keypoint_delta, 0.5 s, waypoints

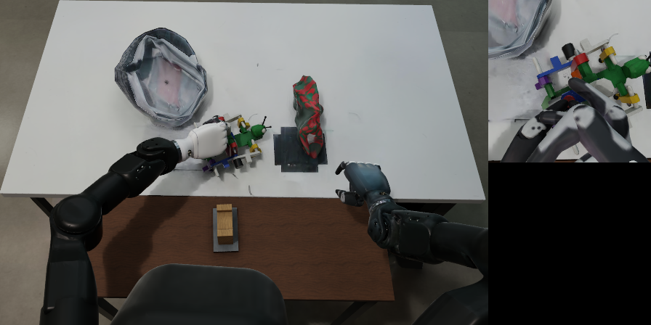R 222 914 458, -73 63 25, 3 -34 94, 35, tips -74 86 152, -81 140 162, -83 101 130, -110 121 131, -96 103 84. L -74 974 631, 2 88 48, 100 0 -3, 0, tips 64 106 151, 67 133 155, 74 111 130, 101 133 132, 88 112 84. Camera 1102, 1 87 49, 100 -1 0

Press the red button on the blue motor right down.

R500500500499501495500498506t500501500i500499500r500500500 L500526500501500500501500500m500500500r500500500
